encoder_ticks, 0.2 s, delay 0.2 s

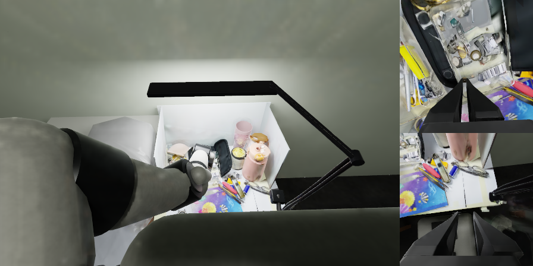R joints 58 14 3 -140 1 48 2, 284 -199 100, 54 -5 -84, -11 -99 -1, 30. L joints -11 -27 18 -40 -44 42 -9, 513 40 37, 23 -6 -97, -29 -96 -1, 7. Torso joints 538. Base. Camera 64 58 792, 69 -2 -73, -3 -100 0
2709,2202,2082,459,2059,2589,2072,30,1925,1736,2258,1592,1542,2522,1946,7,538,0,0,2048

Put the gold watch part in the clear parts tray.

2710,2202,2082,451,2060,2594,2073,32,1930,1724,2258,1582,1529,2524,1939,0,538,0,0,2048
